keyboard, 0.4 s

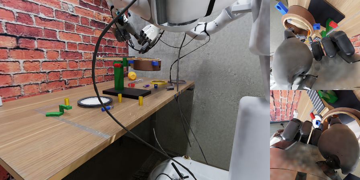R 38 -21 922, -61 69 39, 55 1 84, 21, tips -62 -148 227, -59 -176 226, -30 -140 134, -6 -137 139, 10 -146 127. L 1 -57 827, 46 89 8, -52 19 83, 53, tips -66 140 220, -65 205 220, -28 153 120, -7 157 116, 12 161 110. Camera 242, 0 22 98, 100 0 0

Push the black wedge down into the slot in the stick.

R> d22 r11 w25 k2 e15 j2 z2 L> r1 w1
